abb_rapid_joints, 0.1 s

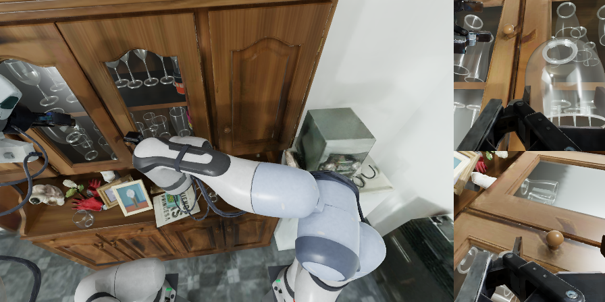R joints 62 -2 1 -111 84 182 -5, 402 296 534, 44 84 -33, -3 37 93, 88. L joints 10 -49 11 -114 -10 106 22, 353 433 701, 69 -6 -72, 5 100 -4, 73. Camera -121 -36 1069, 66 -2 -75, -6 -100 -3
T_ROB_R: MoveAbsJ [62.3,-1.7,1.0,-111.0,83.6,181.6,-4.7], vmax, fine, tool0;
T_ROB_R: g_MoveTo 87.7;
T_ROB_L: MoveAbsJ [10.1,-48.5,11.5,-114.0,-9.8,106.4,22.2], vmax, fine, tool0;
T_ROB_L: g_MoveTo 72.6;

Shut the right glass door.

T_ROB_R: MoveAbsJ [62.3,-1.5,1.0,-110.8,84.2,181.7,-5.4], vmax, fine, tool0;
T_ROB_L: MoveAbsJ [11.2,-48.3,11.4,-110.3,-7.5,105.4,21.2], vmax, fine, tool0;
T_ROB_L: g_MoveTo 31.8;
